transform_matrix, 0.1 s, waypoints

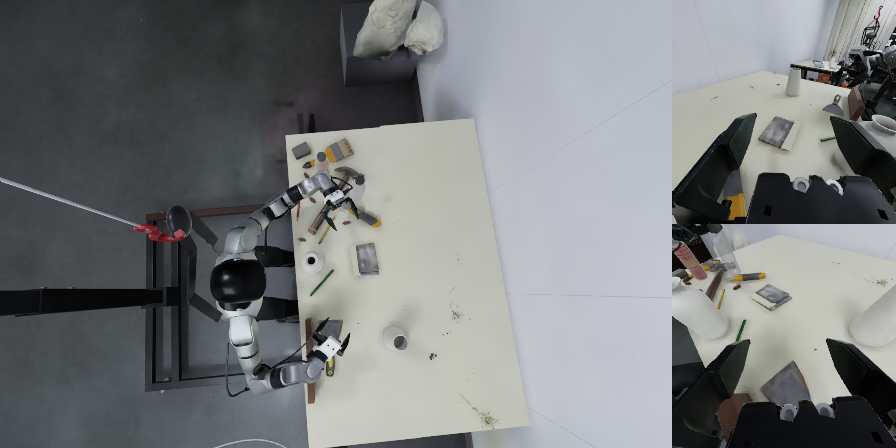R 286 -175 131, 58 67 -47, 72 -69 -8, 82. L 354 177 170, 40 -92 -7, -91 -40 6, 82. Camera 283 -45 1360, 3 18 -98, 99 -11 1
right matrix: 0.376 0.724 0.578 0.286 0.296 -0.685 0.665 -0.175 0.878 -0.078 -0.472 0.131; gripper: 0.082
left matrix: 0.079 -0.915 0.396 0.354 -0.041 -0.400 -0.916 0.177 0.996 0.056 -0.069 0.170; gripper: 0.082

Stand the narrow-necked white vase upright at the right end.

right matrix: 0.296 0.814 0.499 0.273 0.299 -0.575 0.761 -0.134 0.907 -0.076 -0.414 0.135
